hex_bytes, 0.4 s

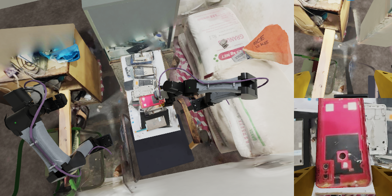R 92 927 182, -54 83 -10, -20 -2 98, 76. L -465 727 124, -16 89 42, 94 0 34, 93. Camera 1029, 0 98 19, 100 0 0

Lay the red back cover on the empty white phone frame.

82AA3B83487D807747406800800800800800800000
